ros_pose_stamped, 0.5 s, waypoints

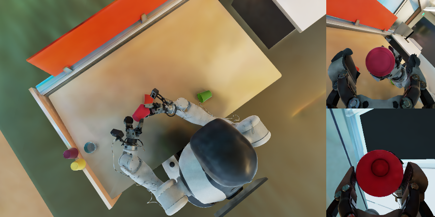R 426 118 313, 46 81 38, -13 48 -87, 85. L 408 180 356, 71 -70 7, -59 -54 61, 91. Camera 252 102 1454, 10 -7 -99, -60 -80 0
right_pose: {position: {x: 0.4256, y: 0.1177, z: 0.3129}, orientation: {x: -0.505, y: 0.237, z: -0.063, w: 0.827}}
right_gripper: {position: 0.0845}
left_pose: {position: {x: 0.4078, y: 0.1796, z: 0.3563}, orientation: {x: 0.681, y: -0.042, z: 0.551, w: 0.480}}
left_gripper: {position: 0.0912}

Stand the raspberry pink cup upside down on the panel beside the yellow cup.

right_pose: {position: {x: 0.4253, y: 0.1175, z: 0.3122}, orientation: {x: -0.505, y: 0.237, z: -0.063, w: 0.828}}
right_gripper: {position: 0.0440}
left_pose: {position: {x: 0.4156, y: 0.1539, z: 0.3413}, orientation: {x: 0.685, y: -0.044, z: 0.548, w: 0.479}}
left_gripper: {position: 0.0502}
